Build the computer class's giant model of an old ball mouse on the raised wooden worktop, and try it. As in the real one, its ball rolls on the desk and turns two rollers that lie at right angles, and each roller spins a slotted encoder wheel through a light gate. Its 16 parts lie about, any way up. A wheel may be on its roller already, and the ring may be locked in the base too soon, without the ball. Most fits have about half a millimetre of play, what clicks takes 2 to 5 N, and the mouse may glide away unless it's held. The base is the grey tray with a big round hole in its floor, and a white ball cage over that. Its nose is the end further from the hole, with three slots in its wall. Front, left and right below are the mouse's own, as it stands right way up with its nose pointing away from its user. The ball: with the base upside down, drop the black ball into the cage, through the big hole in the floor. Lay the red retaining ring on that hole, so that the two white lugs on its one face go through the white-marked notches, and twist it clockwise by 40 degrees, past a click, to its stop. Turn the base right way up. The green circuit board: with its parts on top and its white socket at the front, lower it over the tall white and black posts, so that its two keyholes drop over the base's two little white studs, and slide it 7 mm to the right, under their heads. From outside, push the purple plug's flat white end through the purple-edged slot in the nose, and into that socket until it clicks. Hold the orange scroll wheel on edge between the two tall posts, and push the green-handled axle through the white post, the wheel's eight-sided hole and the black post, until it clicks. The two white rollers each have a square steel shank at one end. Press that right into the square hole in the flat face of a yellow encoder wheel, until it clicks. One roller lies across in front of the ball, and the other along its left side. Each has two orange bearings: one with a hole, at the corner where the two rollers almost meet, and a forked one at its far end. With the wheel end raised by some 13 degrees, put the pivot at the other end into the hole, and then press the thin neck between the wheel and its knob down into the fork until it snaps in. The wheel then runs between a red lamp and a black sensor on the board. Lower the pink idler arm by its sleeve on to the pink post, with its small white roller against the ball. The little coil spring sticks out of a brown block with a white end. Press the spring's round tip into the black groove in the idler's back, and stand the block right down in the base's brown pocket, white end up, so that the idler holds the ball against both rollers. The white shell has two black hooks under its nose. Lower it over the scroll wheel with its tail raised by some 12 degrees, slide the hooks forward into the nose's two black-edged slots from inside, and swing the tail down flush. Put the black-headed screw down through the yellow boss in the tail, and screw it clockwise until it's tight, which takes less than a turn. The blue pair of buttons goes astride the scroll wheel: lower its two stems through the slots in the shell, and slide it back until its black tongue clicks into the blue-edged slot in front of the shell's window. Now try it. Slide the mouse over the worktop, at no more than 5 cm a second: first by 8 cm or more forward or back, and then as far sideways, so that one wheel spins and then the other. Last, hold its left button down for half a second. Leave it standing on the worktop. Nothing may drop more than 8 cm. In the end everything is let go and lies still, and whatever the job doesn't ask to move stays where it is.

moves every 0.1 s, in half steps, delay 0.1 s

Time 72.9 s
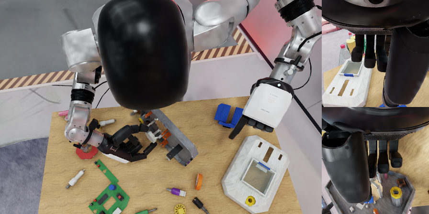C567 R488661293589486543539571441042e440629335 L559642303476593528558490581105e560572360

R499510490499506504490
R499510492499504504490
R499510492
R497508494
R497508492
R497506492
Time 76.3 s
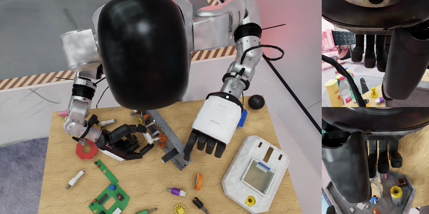C567 R486661292594481530534572439042e441628339 L520632278460591490560534573058e554598363

L471510508536508503500e538512443
L468520512540516502500e546510428
L471526518540516502500
L481526520530510500500
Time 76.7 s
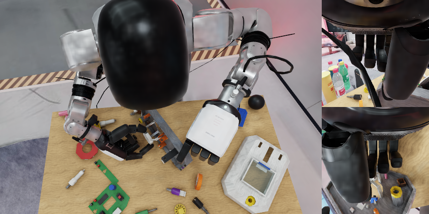C567 R486661292594481530534572439042e441628339 L516633277460591509563520575058e561599353

L486522516524508499500
L486520514520508499500
L486518512519512497500
L490514511512508498500
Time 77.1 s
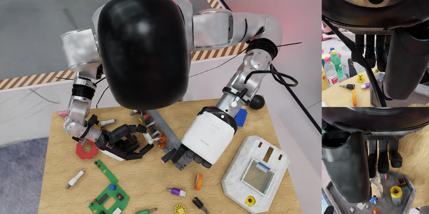C567 R486661292594481530534572439042e441628339 L514636279461589525566508574058e565598346

L490512511510506497500
L490514511511508495500
L491514509513510496500
L491514509513508496500
